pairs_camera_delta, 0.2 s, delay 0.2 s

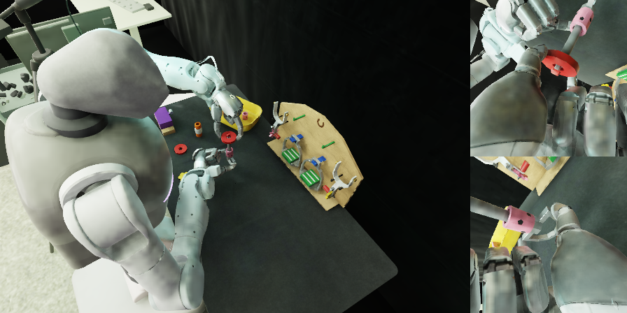R -24 1 1066, 85 -36 38, 51 72 -47, 65, tips -58 -60 202, -56 -139 201, -27 -79 96, -7 -82 91, 12 -87 82. L -26 -76 995, -4 92 39, 99 8 -9, 52, tips -55 65 197, -57 132 198, -26 79 97, -7 82 92, 11 86 82. Camera 926, 0 -63 -78

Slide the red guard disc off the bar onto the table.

R: position x=+0 y=+0 z=+0 rotation rx=+0.0 ry=-0.1 rz=-0.1 grip=-43 thumb thumb_x=+0 thumb_y=+0 thumb_z=+0 index index_x=+0 index_y=+1 index_z=+0 | L: position x=-2 y=-50 z=-29 rotation rx=+0.1 ry=+0.0 rz=-0.2 grip=-44 middle middle_x=+0 middle_y=+0 middle_z=+0 little little_x=+0 little_y=+0 little_z=+0
